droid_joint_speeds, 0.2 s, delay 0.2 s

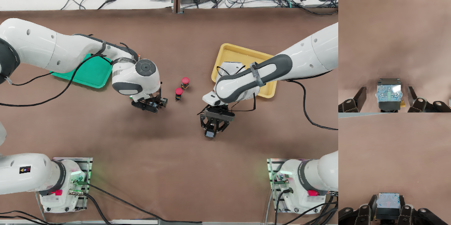R joints -2 35 44 -134 14 133 -136, 191 -150 24, -67 17 -72, 24 97 1, 37. L joints 8 42 -54 -125 56 139 113, 354 123 15, 0 0 -100, 33 94 0, 68. Camera -12 32 936, 33 2 -95, 0 -100 -2

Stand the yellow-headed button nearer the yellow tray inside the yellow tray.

[-0.09, -0.18, 0.11, -0.04, 0.09, -0.12, -0.01, 1.00, 0.09, -0.08, -0.11, -0.03, -0.10, -0.05, 0.06, 0.20]
